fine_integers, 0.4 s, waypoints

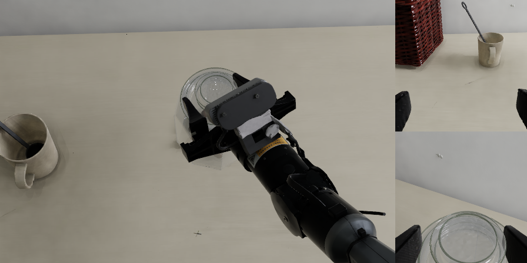R 526 -11 157, 82 46 -34, 48 -87 0, 73. L 171 322 178, 95 11 -28, 11 -99 -3, 100. Camera 155 6 861, 41 1 -91, 1 -100 0
52577,-1120,15702,-22840,-5880,-16013,7341,17121,32202,17804,-24430,-1100,-18280,9980

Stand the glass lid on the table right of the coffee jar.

52842,-1255,15827,-22807,-5814,-16113,4221,17121,32202,17804,-24430,-1100,-18281,9980
